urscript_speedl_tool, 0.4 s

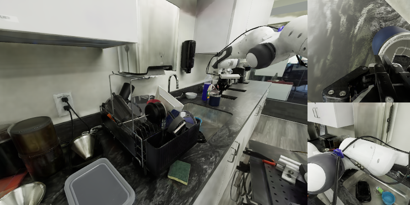R 590 289 1008, 1 100 0, -99 1 12, 8. Camera 402, 0 34 94, 100 1 0

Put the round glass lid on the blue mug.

speedl(in_tool([0.000, -0.001, 0.000, 0.00, 0.00, 0.00]), a=5)
rq_move(254)
